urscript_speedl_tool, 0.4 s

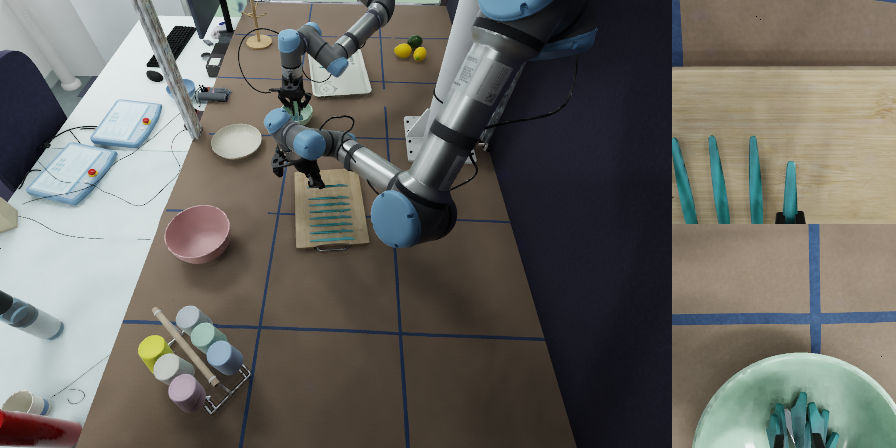R -165 946 1220, 0 100 0, -100 0 4, 22. L -53 937 813, 37 93 3, -8 0 100, 9. Camera 994, 0 82 57, 100 0 0

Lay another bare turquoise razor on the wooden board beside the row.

speedl(in_tool([-0.111, -0.055, -0.071, 0.00, -0.01, 0.37]), a=5) # right
rq_move(192) # right
speedl(in_tool([0.011, 0.000, 0.031, 0.00, 0.00, 0.00]), a=5) # left
rq_move(255) # left
